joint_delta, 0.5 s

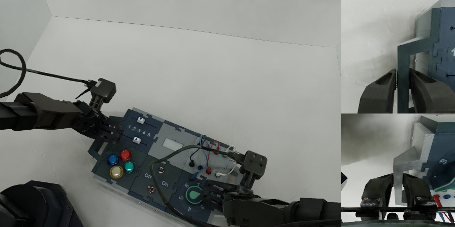R joints 73 -8 69 -31 35 117, 100 -159 71, 25 -8 -96, 30 95 0, 14. L joints -25 -3 59 9 19 -16, 242 194 72, 24 -7 -97, -30 -96 0, 14. Camera -22 -22 750, 45 5 -89, 12 -99 0

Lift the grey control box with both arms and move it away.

R503437485549570441486 L502450487474567523486
